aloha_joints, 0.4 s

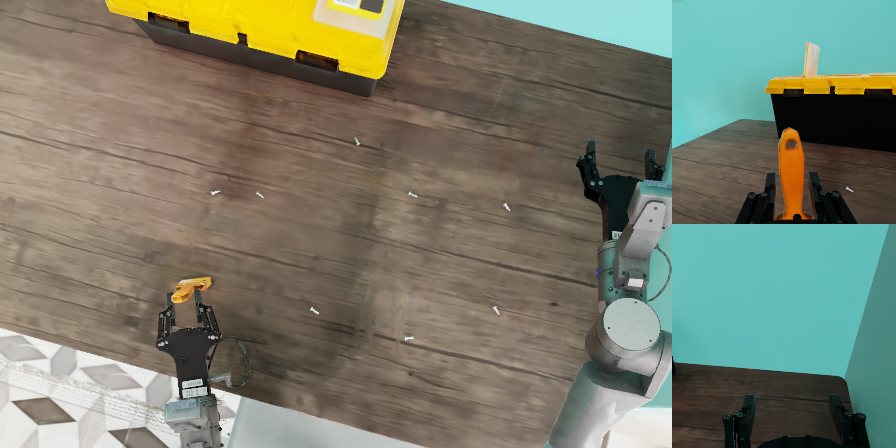R joints 12 9 2 -115 3 51 9, 576 -238 255, 95 12 -27, 12 -99 0, 70. L joints 58 8 14 -116 18 -36 46, 247 288 138, 91 38 15, 38 -92 -2, 31. Camera 167 43 1325, 20 5 -98, 26 -97 0
[1.009, 0.133, 0.244, -2.029, 0.309, -0.627, 0.808, 0.44, 0.201, 0.158, 0.037, -2.012, 0.046, 0.889, 0.162, 1.00]

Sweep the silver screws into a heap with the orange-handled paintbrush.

[1.084, 0.160, 0.298, -2.030, 0.397, -0.683, 0.909, 0.00, 0.201, 0.158, 0.037, -2.012, 0.046, 0.889, 0.162, 1.00]
